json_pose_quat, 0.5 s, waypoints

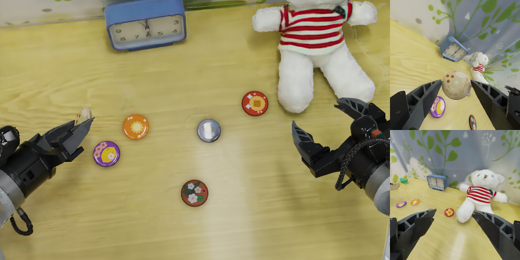R 358 -262 170, 79 37 -49, 40 -91 -4, 79. L 408 132 105, 66 -66 -35, -24 -63 73, 58. Camera 97 -34 1047, 29 -3 -96, -11 -99 0
{"right": {"position": [0.358, -0.262, 0.170], "rotation": [0.119, -0.847, -0.169, -0.490], "gripper": 0.079}, "left": {"position": [0.408, 0.132, 0.105], "rotation": [0.425, 0.821, 0.048, 0.378], "gripper": 0.058}}

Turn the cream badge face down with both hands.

{"right": {"position": [0.338, -0.156, 0.208], "rotation": [0.260, -0.780, -0.242, -0.515]}, "left": {"position": [0.361, 0.098, 0.162], "rotation": [0.615, 0.687, 0.198, 0.332], "gripper": 0.047}}
